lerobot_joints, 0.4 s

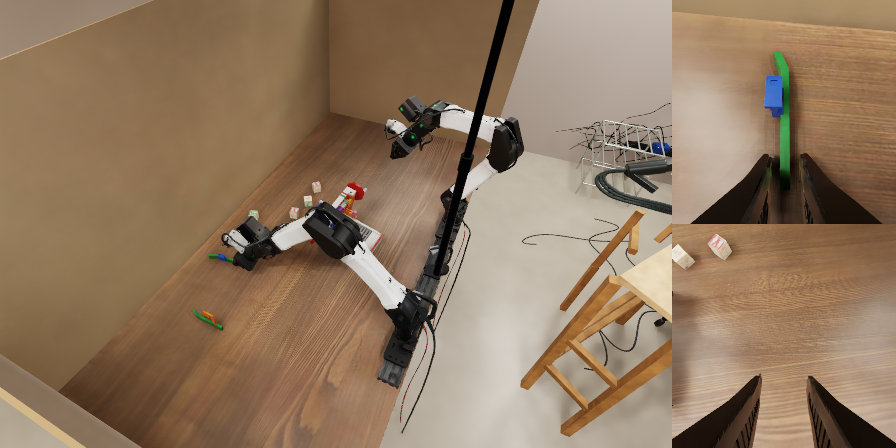R joints -18 63 57 -54 -5 -8, 263 -321 201, 50 -7 -86, -16 -99 -1, 34. L joints -3 138 93 -1 -8 -7, 601 240 19, 70 9 -71, 13 -99 0, 19. Camera -65 832 1046, 31 -62 -72, -90 -44 0
{"right_j1.pos": -18.3, "right_j2.pos": 62.9, "right_j3.pos": 56.8, "right_j4.pos": -53.9, "right_j5.pos": -5.0, "right_j6.pos": -7.9, "right_grip.pos": 38, "left_j1.pos": -3.2, "left_j2.pos": 137.5, "left_j3.pos": 93.0, "left_j4.pos": -1.4, "left_j5.pos": -7.5, "left_j6.pos": -7.4, "left_grip.pos": 21}

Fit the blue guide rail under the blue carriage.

{"right_j1.pos": -18.3, "right_j2.pos": 62.9, "right_j3.pos": 56.8, "right_j4.pos": -53.9, "right_j5.pos": -5.0, "right_j6.pos": -8.0, "right_grip.pos": 38, "left_j1.pos": -3.2, "left_j2.pos": 137.5, "left_j3.pos": 92.8, "left_j4.pos": -1.4, "left_j5.pos": -7.5, "left_j6.pos": -6.7, "left_grip.pos": 14}
